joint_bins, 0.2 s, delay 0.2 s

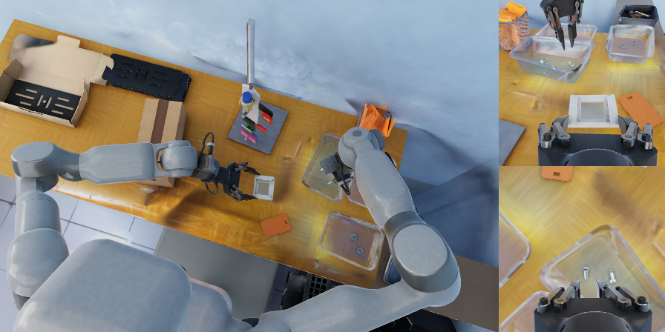R joints 52 44 -115 86 12 14 -55, 501 -320 68, 0 0 -100, 71 70 0, 24. L joints 9 -51 50 -104 -44 33 17, 397 -104 82, 14 -76 -64, -98 -19 0, 74. Camera 123 -169 1282, 26 9 -96, 31 -95 0

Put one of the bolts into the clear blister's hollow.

120 130 128 124 126 127 134 57 128 128 128 128 128 128 128 94
